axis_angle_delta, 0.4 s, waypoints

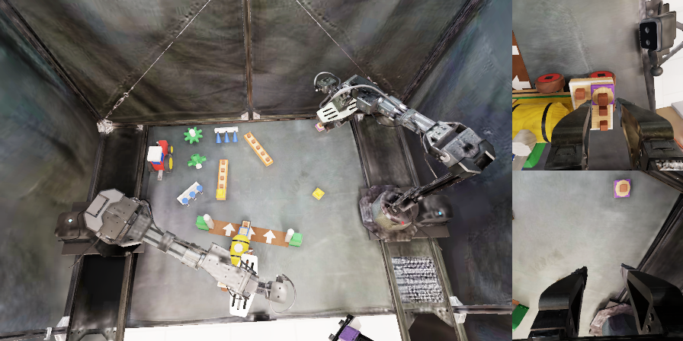R 269 -278 169, 1 1 -100, 40 -92 0, 39. L -217 48 109, 0 0 -100, -97 23 0, 28. Camera -276 10 1033, 42 -2 -91, -5 -100 0

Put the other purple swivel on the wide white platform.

right position: -0.4 -1.7 -1.8; rotation: 0.10 -0.03 -0.99 34.3; gripper: 3.9
left position: -0.1 0.0 2.9; gripper: 2.9
